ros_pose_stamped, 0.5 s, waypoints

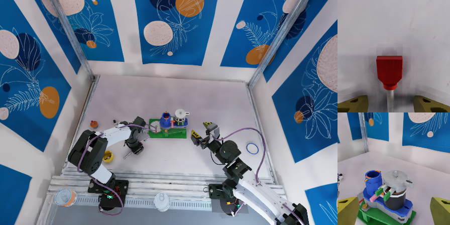R 238 -134 241, 80 60 -4, 60 -80 0, 68. L 214 201 14, 1 -1 -100, -70 -71 0, 42. Camera -165 18 991, 55 0 -84, 4 -100 3
right_pose: {position: {x: 0.2377, y: -0.1342, z: 0.2414}, orientation: {x: -0.684, y: -0.225, z: -0.659, w: 0.219}}
right_gripper: {position: 0.0676}
left_pose: {position: {x: 0.2140, y: 0.2013, z: 0.0135}, orientation: {x: 0.925, y: -0.379, z: 0.006, w: 0.002}}
left_gripper: {position: 0.0418}

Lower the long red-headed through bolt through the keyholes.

right_pose: {position: {x: 0.2382, y: -0.1349, z: 0.2413}, orientation: {x: -0.684, y: -0.225, z: -0.658, w: 0.218}}
right_gripper: {position: 0.0675}
left_pose: {position: {x: 0.2142, y: 0.2019, z: 0.0135}, orientation: {x: 0.925, y: -0.380, z: 0.003, w: 0.001}}
left_gripper: {position: 0.0000}
